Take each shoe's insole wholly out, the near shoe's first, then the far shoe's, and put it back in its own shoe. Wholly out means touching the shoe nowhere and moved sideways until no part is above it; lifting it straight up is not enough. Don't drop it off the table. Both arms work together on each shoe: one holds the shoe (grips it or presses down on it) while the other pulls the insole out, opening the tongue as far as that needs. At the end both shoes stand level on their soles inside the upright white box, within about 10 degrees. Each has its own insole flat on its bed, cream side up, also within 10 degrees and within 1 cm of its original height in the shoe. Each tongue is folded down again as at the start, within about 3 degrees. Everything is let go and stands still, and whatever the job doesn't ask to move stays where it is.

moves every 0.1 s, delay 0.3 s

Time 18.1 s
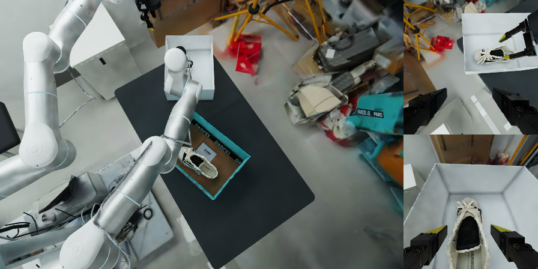C574 R474792441500587550600500500079e461716289 L434758484517598494496495400085e349689387

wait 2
R502499498e504498498
R510496492500498499500e513495492
R522491483499496499500e526489484
R535485472498494499500e538484475
R543480462498493499500e548479465
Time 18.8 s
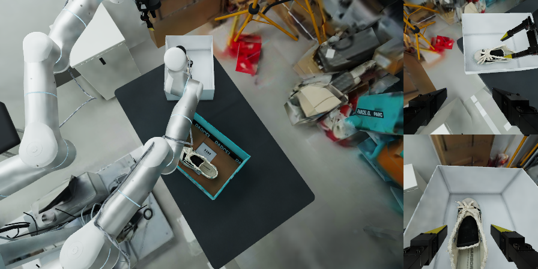C574 R474791440499587550600500502079e466713285 L434758484517598494496495400085e349689387

R545477452498491499500e553476455
R544477441498489499500e555474445
R542476430497489499500e554473435
R536475421497489499500e551472427
R529474417498488500500e545473421
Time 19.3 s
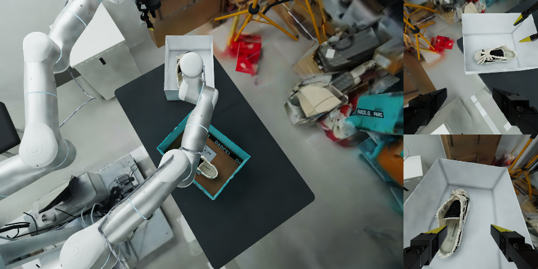C574 R493783420494589545598497518079e486704267 L434758484517598494496495400085e349689387

R521479411498487500500e537476417
R514483409498488500500e529479415
R504483412498489500500e521482418
R497485418499490501500e513485423
R492487428499490501500e507488432
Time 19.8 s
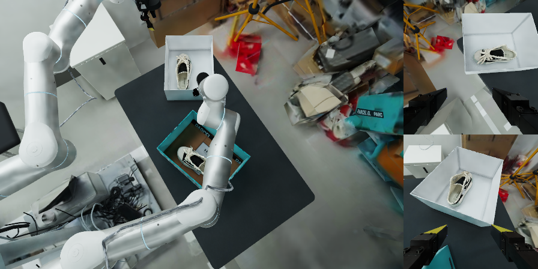C574 R506772379486591539592496540079e505693232 L434758484517598494496495400085e349689387

R490491440499492501500e502491444
R490492456500495501500e500493458
R492496473500497501500e499496474
R496498488e499499489
R498500497
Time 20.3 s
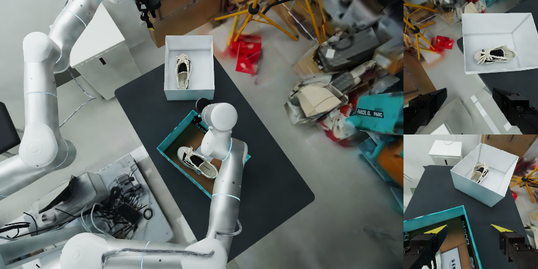C574 R504766347480591535584498554079e510687203 L434758484517598494496495400085e349689387

hold
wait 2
R503500495500499500500e500499496
R511502482499497499500e499498485
R522504462498494497500e497496471
R531506445497492497500e494494458
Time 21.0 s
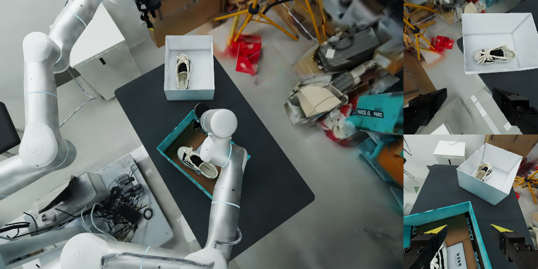C574 R502766344479591535583498556079e509686195 L434758484517598494496495400085e349689387

R535507431497492498500e490494448
R534507423497491498500e486494442
R529508418497490499500e482494441
R522506420497490500500e479495443
R516506425498491501500e477497448
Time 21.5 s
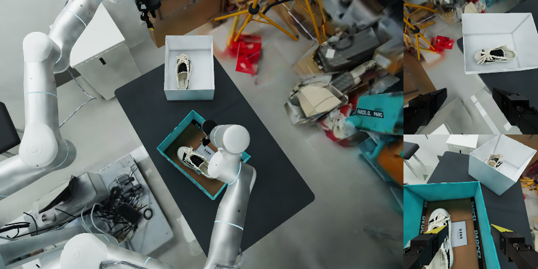C574 R515769316478594527571497570079e505684178 L434758484517598494496495400085e349689387

R510504436499493502500e478497455
R505504450499495502500e481498466
R502502470500497501500e488499479
R500501488e494500490
R499500497
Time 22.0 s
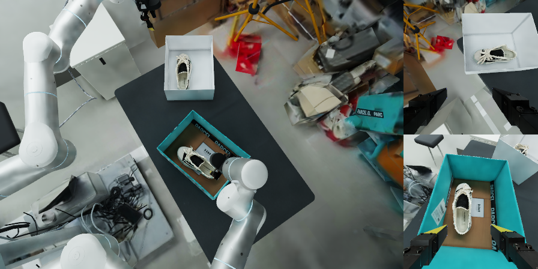C574 R522772282472594519557500582079e497682156 L434758484517598494496495400085e349689387

hold
hold
hold
hold
R498521503e504505505
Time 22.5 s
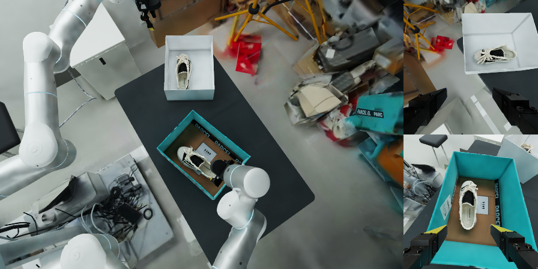C574 R522772279472594519557500582079e495683153 L434758484517598494496495400085e349689387

R492561507e512513516
R486576504e514515520
R486550496497499502500e509508513
R496517496
R503502499
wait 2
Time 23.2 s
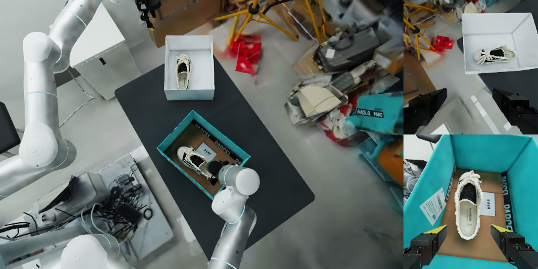C574 R518793281471594520557500582079e498686157 L434758484517598494496495400085e349689387

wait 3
L503501498e500500500
L513502492501501501500e500500500
L527505482503503501500e501500500
L544507469503506501500e502500500
L553512455503508502500e504500500
L562514444505509502500e505499500
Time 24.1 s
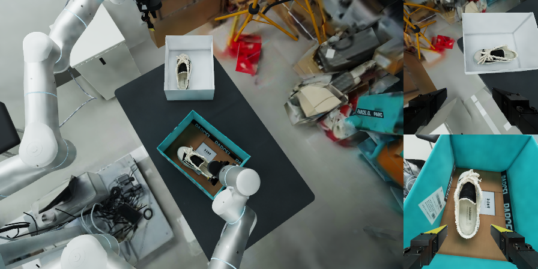C574 R519793281472594520557500582079e498686157 L439758482516599497496497400085e349689387

L567517429505511502500e505499500
L569519414504513501500e506499500
L567521400504513500500e506499500
L561523387503514499500e505498500
L553523373502515498500e506499500
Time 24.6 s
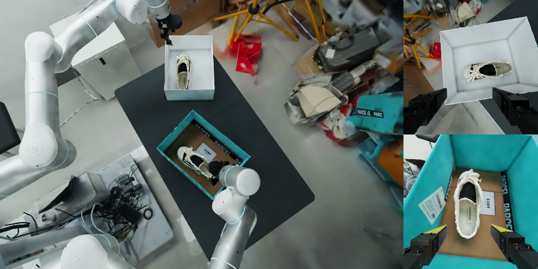C574 R519793281472594520557500582079e498686157 L468764455515599503484505401085e351689387

L541523364501515497500e505499500
L529522357499516496500e505499500
L514520355497515496500e506498500
L500517357496515497500e506498500
L488513362495514497500e506499500
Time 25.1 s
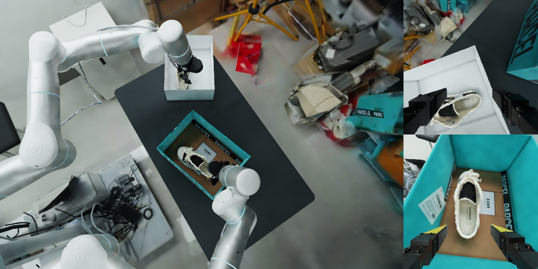C574 R519793281472594520557500582079e498686157 L492774397522597503467510406085e354689387

L479509371494513497500e505499500
L472506384493512498500e505499500
L469503401494510499500e504499500
L470501420495508499500e503499500
L475499441496507499500e502499500
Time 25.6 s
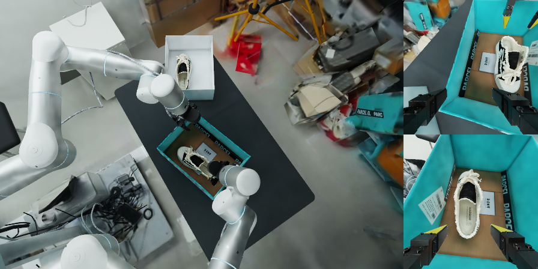C574 R519793281472594520557500582079e498686157 L488778334528595489450505413085e357688388

L482500465497505500500e500500500
L491500485e500500500
L497500496
hold
hold
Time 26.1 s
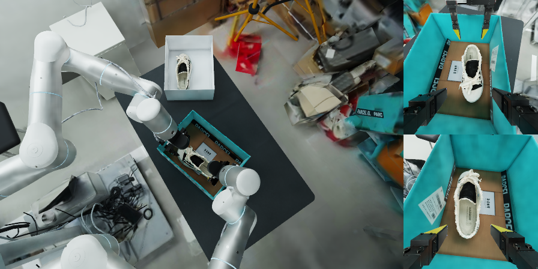C574 R519793281472594520557500582079e498686157 L478778310528594481443500418085e358688388

hold
L501511499e506499500
L502535498e519498500
L499557500e530497499
L493554503e527497499
L492532504501499503500e514498499
L497512503
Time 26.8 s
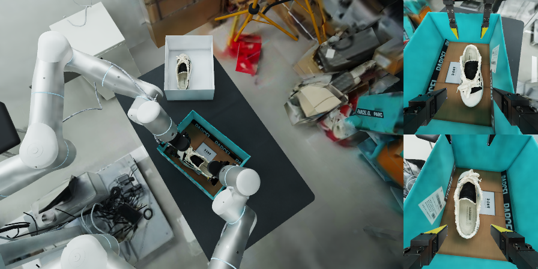C574 R519793281472594520557500582079e498686157 L480788308531593480443501418085e362688387

L501502501
L501501501
L501501501
L501500501
L501500501
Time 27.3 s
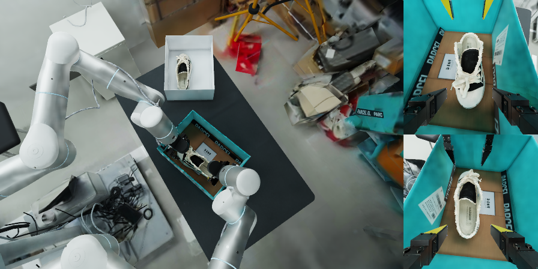C574 R519793281472594520557500582079e498686157 L478796309528594481443500418085e367687387

hold
R498506501500500500460 L502503500500500500460
R496511501500500500460 L503506499500501500460
R494515501499500500460 L503508498500501500460
R494516501499500500474 L502509498500500500460
R494516502500500500486 L502509498500500500461
R495516501 L502509498500500500477
R496510500 L502506499
